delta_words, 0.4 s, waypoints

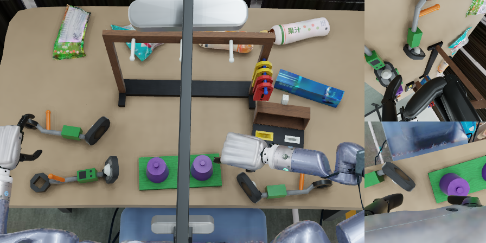R 134 1129 338, -9 99 -12, -97 -6 23, 65, tips -14 80 143, -25 130 153, -27 73 96, -43 81 86, -57 79 69. L -383 1102 408, 64 59 49, -14 -54 83, 83, tips 27 69 141, 42 139 148, 37 72 86, 53 78 76, 67 77 62. Camera 1278, 0 93 38, 100 0 0

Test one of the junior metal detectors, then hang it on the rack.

R right 45 up 13 near 19 tipaway 6 ccw 25 tipright 1 close 10t501503497i500496500m500500500 L right 0 tipaway 0 open 4t500500500i500499500
